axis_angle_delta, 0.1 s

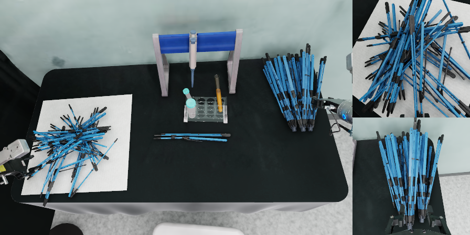R 531 -396 182, 64 -2 -77, -5 -100 -2, 40. L 345 574 97, 40 -17 -90, -81 -52 -26, 37. Camera 152 -11 876, 42 10 -90, 3 -100 -9

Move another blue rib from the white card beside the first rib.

right position: 0.0 0.0 0.0; rotation: 0.54 0.84 -0.11 0.1; gripper: 4.0
left position: -0.7 0.6 -3.2; rotation: -0.70 -0.29 0.65 2.9; gripper: 3.7
